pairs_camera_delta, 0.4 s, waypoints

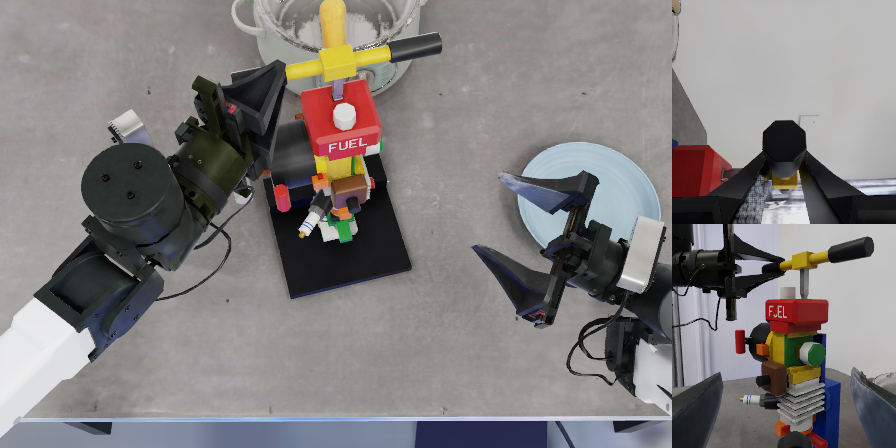R 159 -8 670, -89 -45 -3, 40 -83 39, 79. L -53 -128 605, 51 -79 34, 0 -40 -92, 19. Camera 878, 0 -41 -91

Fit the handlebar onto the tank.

R: position x=+0 y=+0 z=+0 grip=+1 | L: position x=+0 y=+7 z=+16 rotation rx=-0.4 ry=-0.4 rz=+0.0 grip=-19
